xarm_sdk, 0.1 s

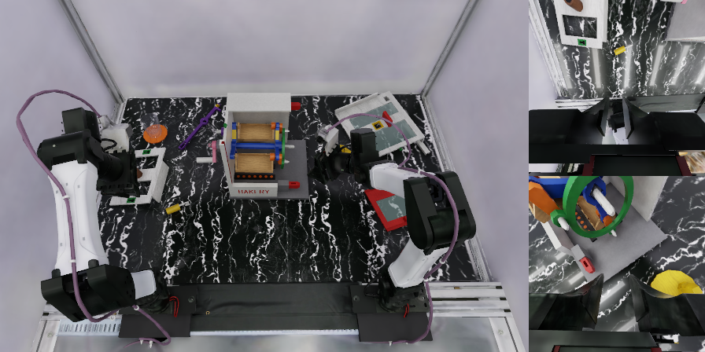R 374 -133 79, 47 71 -52, 80 -59 -9, 47. L 210 345 245, 36 -9 -93, 2 -99 11, 26. Camera -183 11 959, 52 1 -86, 0 -100 -1
right.set_servo_cartesian([374.4, -133.2, 78.9, -170.4, -58.2, 45.3])
right.set_gripper_position(467)
left.set_servo_cartesian([210.2, 344.6, 244.9, 173.4, -20.7, 3.2])
left.set_gripper_position(255)

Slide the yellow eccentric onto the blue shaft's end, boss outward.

right.set_servo_cartesian([381.0, -131.1, 102.4, -158.5, -53.6, 25.4])
right.set_gripper_position(474)
left.set_servo_cartesian([210.2, 344.6, 244.9, 173.4, -20.8, 3.3])
left.set_gripper_position(252)
